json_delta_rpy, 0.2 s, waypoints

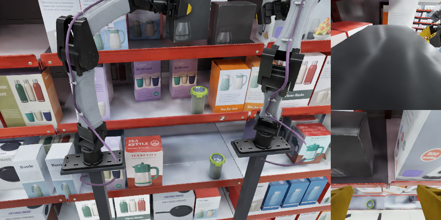R 188 -355 421, 85 -3 -52, 0 -100 5, 93. L 295 -46 446, 28 -95 -17, -96 -29 5, 71. Camera -638 152 607, 83 -12 -54, -14 -99 1

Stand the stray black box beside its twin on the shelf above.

{"right": {"position": {"x": 0.0, "y": 0.2, "z": 0.2}, "rotation": {"roll": 0.0, "pitch": -0.1, "yaw": 0.0}}, "left": {"position": {"x": -2.4, "y": 3.4, "z": 29.9}, "rotation": {"roll": -5.6, "pitch": -8.2, "yaw": -1.3}, "grip": 0.33}}
